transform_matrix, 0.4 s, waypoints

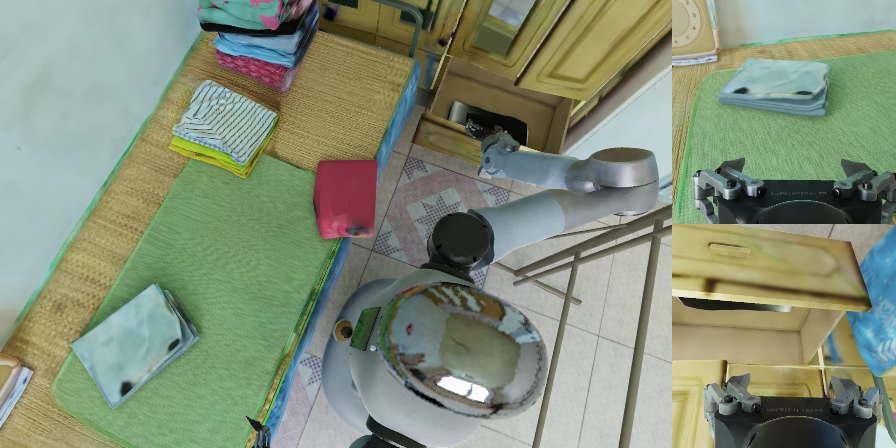R -47 -808 92, 18 -78 -60, 98 17 7, 88. L 303 335 180, 79 -20 -58, -26 -97 -2, 103. Camera 144 50 1233, 11 -28 -95, -93 -37 0
right matrix: -0.052 0.982 0.179 -0.047 0.597 0.174 -0.783 -0.808 -0.800 0.066 -0.596 0.092; gripper: 0.088
left matrix: 0.556 -0.257 0.790 0.303 -0.161 -0.966 -0.201 0.335 0.815 -0.015 -0.579 0.180; gripper: 0.103

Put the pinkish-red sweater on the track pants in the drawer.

right matrix: 0.034 0.925 0.379 0.013 0.640 0.271 -0.719 -0.735 -0.767 0.267 -0.583 0.121; gripper: 0.094
